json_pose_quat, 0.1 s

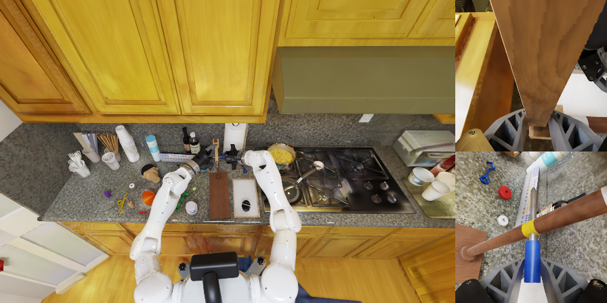R 690 -51 217, 57 60 -56, 70 0 71, 14. L 657 -8 343, 74 -67 1, 1 0 -100, 17. Camera -87 -37 1111, 67 -4 -74, -6 -100 -1
{"right": {"position": [0.690, -0.051, 0.217], "rotation": [0.053, 0.534, 0.704, 0.464], "gripper": 0.014}, "left": {"position": [0.657, -0.008, 0.343], "rotation": [0.290, -0.282, 0.646, -0.647], "gripper": 0.017}}

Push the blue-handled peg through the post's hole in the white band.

{"right": {"position": [0.690, -0.067, 0.217], "rotation": [0.053, 0.534, 0.705, 0.464], "gripper": 0.000}, "left": {"position": [0.658, -0.009, 0.342], "rotation": [0.290, -0.282, 0.645, -0.648], "gripper": 0.000}}
